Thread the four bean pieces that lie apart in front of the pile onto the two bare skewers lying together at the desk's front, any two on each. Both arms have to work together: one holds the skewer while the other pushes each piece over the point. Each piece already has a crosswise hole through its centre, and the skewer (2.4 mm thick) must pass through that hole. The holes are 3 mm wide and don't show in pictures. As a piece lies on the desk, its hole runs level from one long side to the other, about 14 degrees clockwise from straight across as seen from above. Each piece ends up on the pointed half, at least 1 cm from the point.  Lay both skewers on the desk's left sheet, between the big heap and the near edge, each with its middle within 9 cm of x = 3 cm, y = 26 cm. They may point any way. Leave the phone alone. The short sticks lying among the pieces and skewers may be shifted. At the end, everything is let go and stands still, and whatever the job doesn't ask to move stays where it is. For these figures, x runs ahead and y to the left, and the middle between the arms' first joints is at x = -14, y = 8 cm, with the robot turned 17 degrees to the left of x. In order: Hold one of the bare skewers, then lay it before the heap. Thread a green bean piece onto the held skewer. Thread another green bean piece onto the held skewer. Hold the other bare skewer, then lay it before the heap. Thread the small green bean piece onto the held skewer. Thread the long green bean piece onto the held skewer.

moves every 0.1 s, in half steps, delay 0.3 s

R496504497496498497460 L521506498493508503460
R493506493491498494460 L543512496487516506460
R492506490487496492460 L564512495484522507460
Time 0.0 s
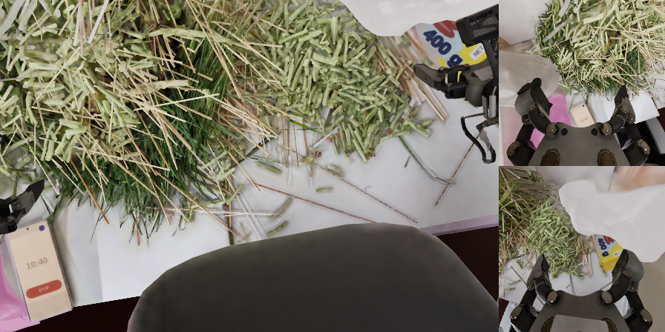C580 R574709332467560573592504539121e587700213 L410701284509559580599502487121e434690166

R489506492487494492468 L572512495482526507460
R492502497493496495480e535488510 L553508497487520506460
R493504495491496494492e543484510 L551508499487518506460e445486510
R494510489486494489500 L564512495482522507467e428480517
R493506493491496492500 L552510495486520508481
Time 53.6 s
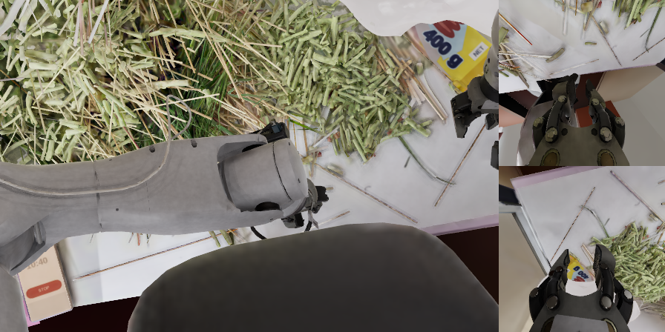C580 R589728304500597475400500497045e604608271 L523736274529596496591474532013e429652261

L537522521496464511500
L535524522496464513500e583486503
L535522521496468513500e583480503
L516512521502482511500
L514510515501484508500
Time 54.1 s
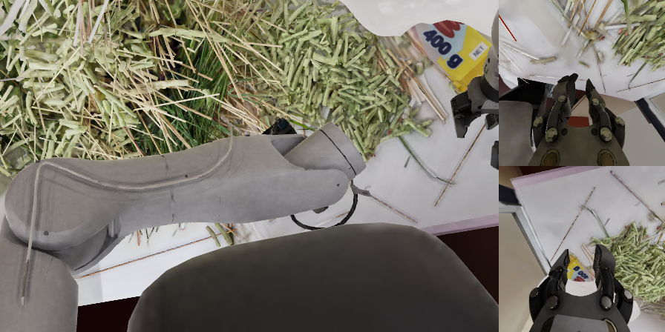C580 R589728304500597475400500497045e604608271 L533744281513599499573491567013e450654262

L514514513499482508500
L520512512499482508500
L515510509499484506500e542496491
L509506504500492502500e525492496
L503504507501494504500
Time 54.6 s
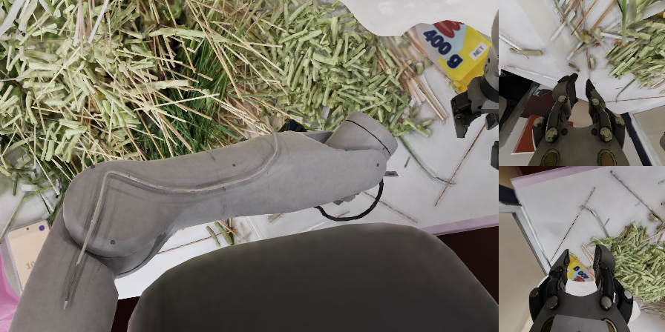C580 R589728304500597475400500497045e604608271 L536747285505600501563496578013e462653261

L507504507499492504500
L511504504499492504500
L509506506499492504500
L509506504499492504500
L506504503499494504500
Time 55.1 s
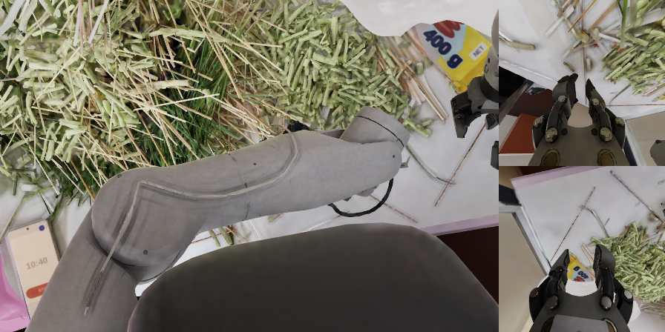C580 R589728304500597475400500497045e604608271 L538749287502600500555499583013e469653260

hold
hold
hold
hold
hold
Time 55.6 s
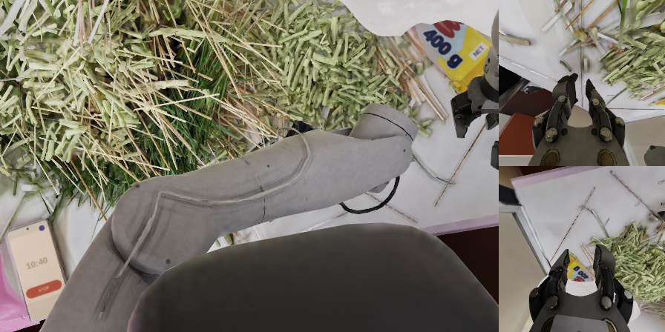C580 R589728304500597475400500497045e604608271 L540750288500600500551500586013e473654257

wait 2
L509512494500500498500
L516522491503500496500
L518524489
L509514494
L515512486497496495500
L511510496
L509512494
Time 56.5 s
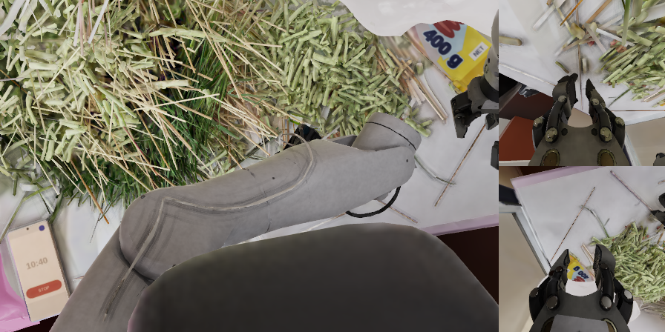C580 R589728304500597475400500497045e604608271 L542753287500600502552498585013e475659254

L510512492500498498500
L507506493
L505506497
L504508501
L504508499
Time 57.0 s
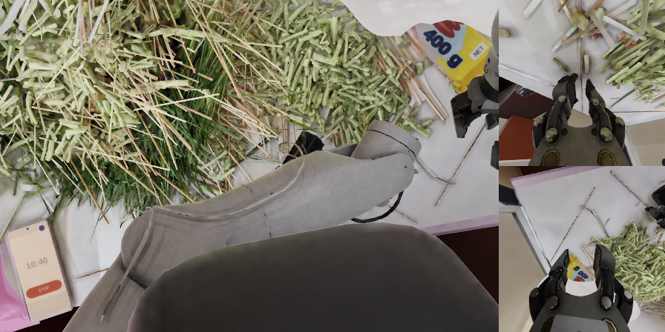C580 R589728304500597475400500497045e604608271 L544756286502600503551497586013e475666249

L504506499
L502504500
L502504500
hold
hold
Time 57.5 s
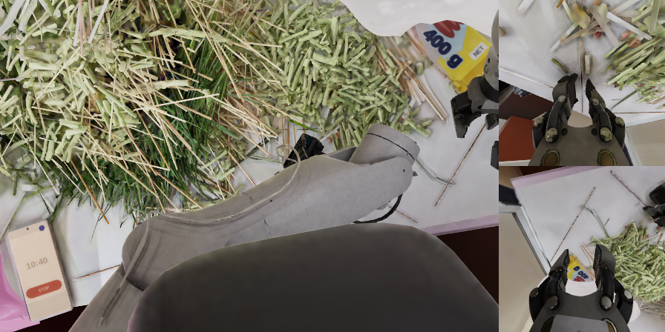C580 R589728304500597475400500497045e604608271 L544757285502600503551496586013e476668248

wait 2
L500502500500500500500
L500504500
L500504500500500500486
L498504500500498500486
L498502500500498500495
hold
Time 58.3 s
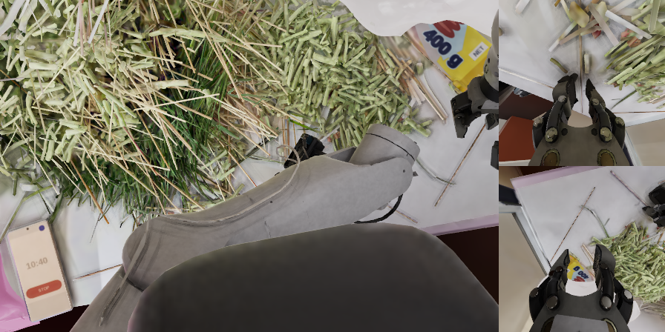C580 R589728304500597475400500497045e604608271 L544758285503600504551495586009e476668247

hold
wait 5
L494474489498508502500
L488446477495518503500
L490432474496526499500
L487434473498532500500
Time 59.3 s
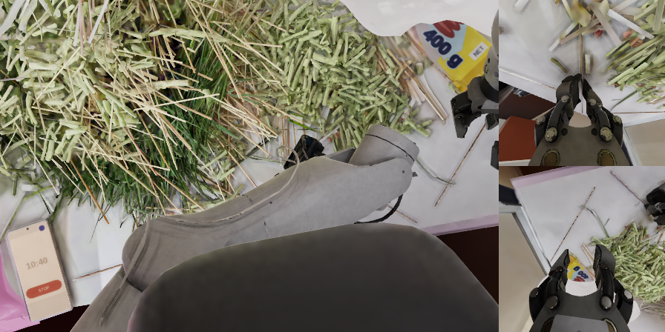C580 R589728304500597475400500497045e604608271 L544757285502600503552496586001e475668248

L487456483500536500500e467428561
L488476498504540501500
L482484509508540503500
L483486505506540503500e514402537
L486486501506540503500e520408526
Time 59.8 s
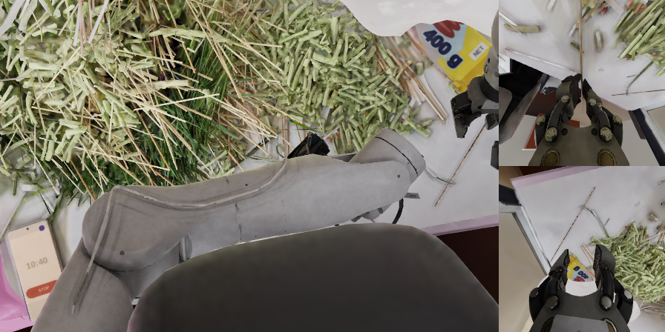C580 R589728304500597475400500497045e604608271 L541745277503600497572500570001e465661256

L485486503505540505500
L486486499504540503500
L487486496504540501500
L483486493504540503500
L481488493502538502500e509448504
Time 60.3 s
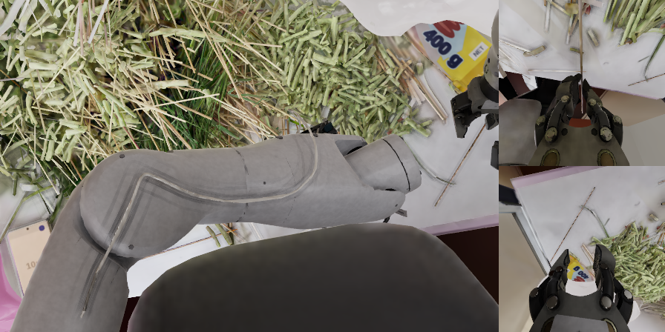C580 R589728304500597475400500497045e604608271 L538742276502600498591499541001e467640264

L479490494502538500500e510446502
L476490496502538502500
L474492495502538502500
L475494493502540502500
L471496493502538502500
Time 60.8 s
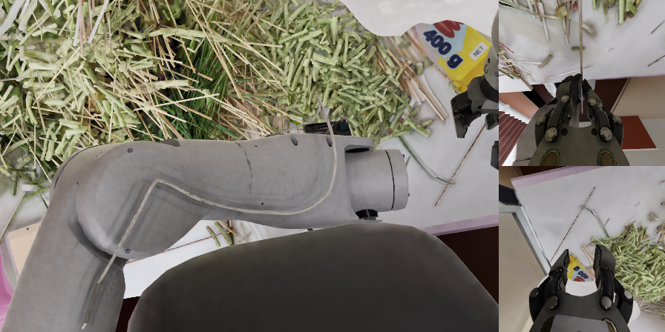C580 R589728304500597475400500497045e604608271 L534739273502600498600498507001e468629265

L470498497502538502500
L469500494502538502500
L466500498504538503500e481488505
L465500494502538502500e472496507
L469502492498536500500
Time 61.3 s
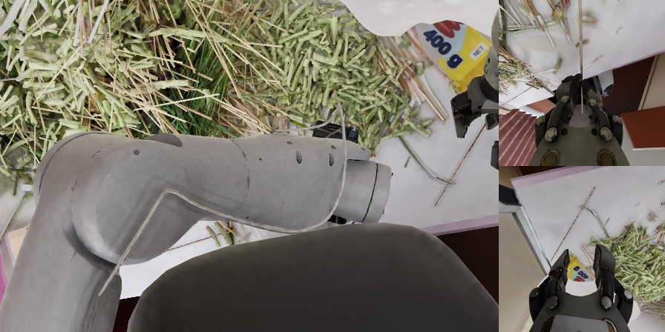C580 R589728304500597475400500497045e604608271 L528738272502600498596498472001e468621265

R477504492 L465504492498538500500
R457506482 L456506498502538502500e470494507
R437508476500496502500 L453506500502534502500e464502508
R432510473 L465504492498530500500
R447508480498496500500 L472502495500522502500
